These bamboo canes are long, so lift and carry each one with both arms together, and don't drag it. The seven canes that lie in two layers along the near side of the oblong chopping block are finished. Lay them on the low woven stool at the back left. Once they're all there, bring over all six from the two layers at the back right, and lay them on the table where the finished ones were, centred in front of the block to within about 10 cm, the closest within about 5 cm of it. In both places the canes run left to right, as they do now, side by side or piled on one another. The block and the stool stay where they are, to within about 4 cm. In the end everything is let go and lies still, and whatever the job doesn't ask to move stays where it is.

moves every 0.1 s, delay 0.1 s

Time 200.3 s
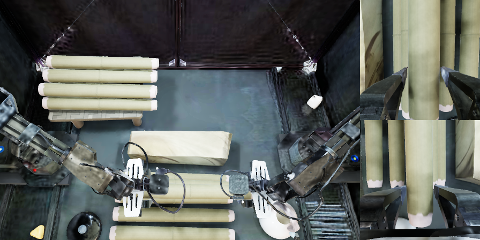C563 R544707283460591509497508400042 L479705284542591506501506400047

R471521450 L470522453
R477528459 L477532462
R486532475 L486538477
R492532485 L492539487
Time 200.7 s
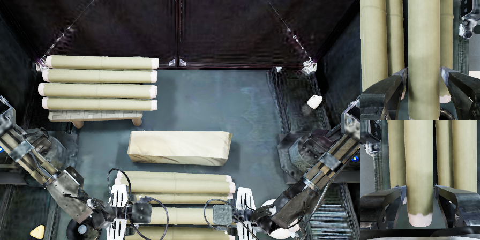C563 R536717270460591509497508400042 L471714271542591505501505400047

R496525492 L496533494
R498520496 L497527496
R498512497 L497520497
R498508496 L498515497
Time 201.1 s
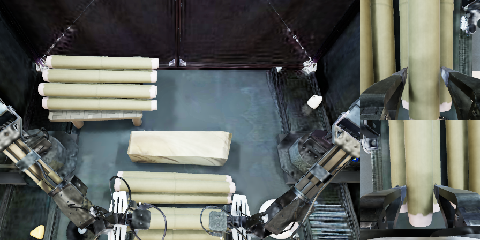C563 R536724269461592509496508400042 L471722270542590504500505400047

R498503497 L498510498
R498500497 L497507498
R498498497 L497506498
R498498497 L497505498
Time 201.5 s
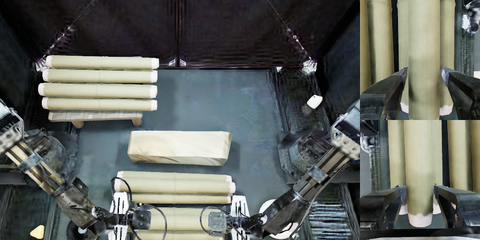C563 R536726268461591509496508400042 L471723270542590504500505400047

R498498497 L498505497
R498498497 L498505497
R498497497 L497504497
R498497498 L498503498
R499498498 L498502499
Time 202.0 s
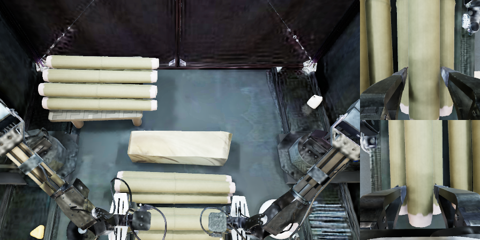C563 R536726268460591509497508400042 L470724269542591504500505400047

R499498498 L498501499
R500498498
R500498499
hold
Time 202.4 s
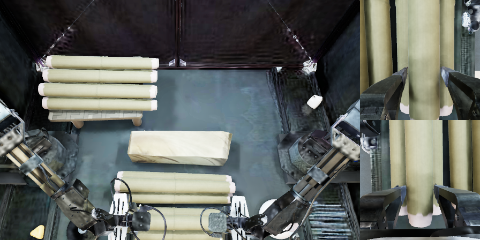C563 R535726268460591509497508400042 L470725269542591505500505400047

R500498499
hold
R500498499
hold
R500502499 L499504499
R500504498 L500507498
R500504499500500500514 L500505498500500500514
R500504501500500500513 L500503500500500500508
R500500503501501499510 L501497501499498500505
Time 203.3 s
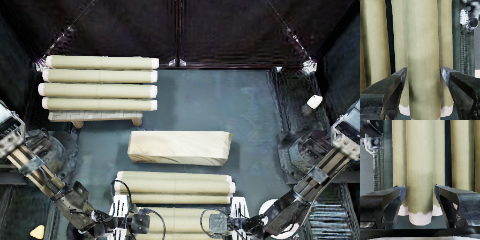C563 R535726267459591507499507400053 L469726267542591504495506400056

R501495502 L504491505499496500500
R500482502 L505478505498495500500
R499469499 L506464503497495499500
R506462501498501501500 L501454504495494497500
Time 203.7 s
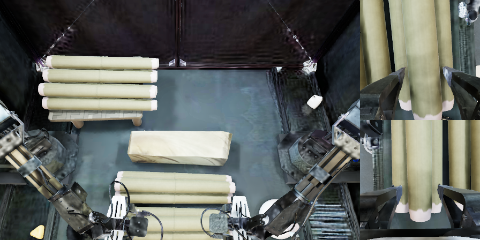C563 R536721268460591509499509400054 L468723268541591505494509401055

R514461504497500502500 L494451507494494496500
R528459509496499504500 L479449512493494494500
R541460515496499505500 L467450518493493493500
R541464515497499505500 L466454518493493494500
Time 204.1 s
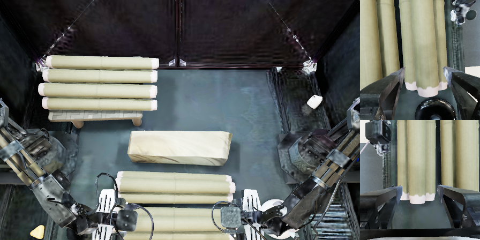C563 R541707269456589504500504400054 L462709270545589502495505400055

R535468514497499504500 L472459518494494495500
R520478512 L485469515495494497500
R510486509 L495477511497494498500
R503497506 L502487508498494499500
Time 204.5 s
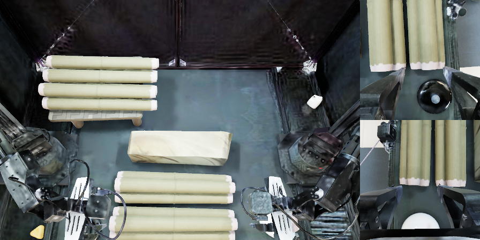C563 R552695273451587499502500400054 L452696273550587499496501400055

R501501502 L504492505497494499500
R499502500 L506494503497495499500
R499503500 L506493502497495499500
R499503499 L506494502497495499500
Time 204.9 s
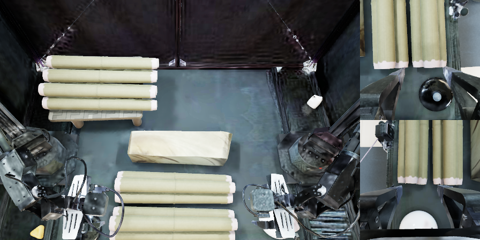C563 R553694274451587500501500400054 L451695274550587500497501400055

R499503499 L506494502497495499500
R499503499 L505495502497496500500
R499503499 L504496502498497500500
R499502500 L503498502
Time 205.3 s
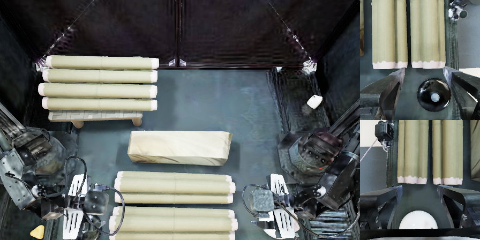C563 R553694274451587500501501400054 L452694274550587499500499400055

L501499502
hold
hold
hold
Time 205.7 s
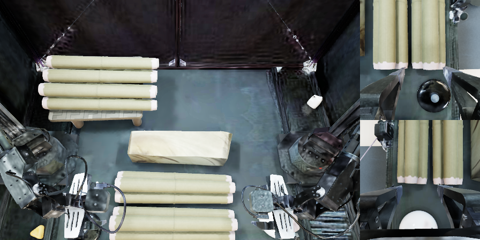C563 R552695274452588500501501400054 L452694275550587499501498400055

hold
hold
hold
hold
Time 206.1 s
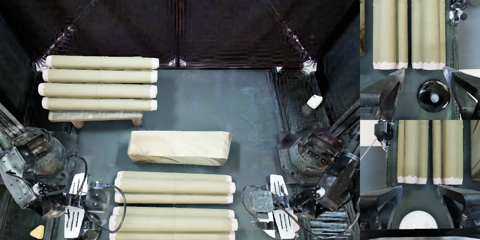C563 R552695274452588500501501400054 L452694275550587499501498400055

hold
hold
hold
hold
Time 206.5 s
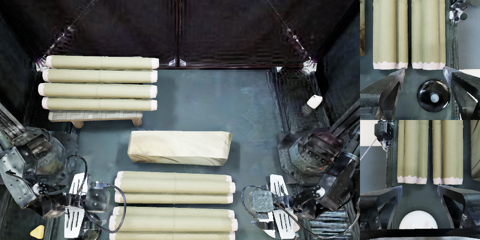C563 R552695274452588500501501400054 L452694275550587499501498400055

hold
hold
hold
hold
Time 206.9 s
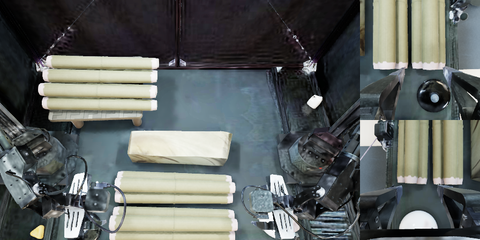C563 R552695274452588500501501400054 L452694275550587499501498400055

done
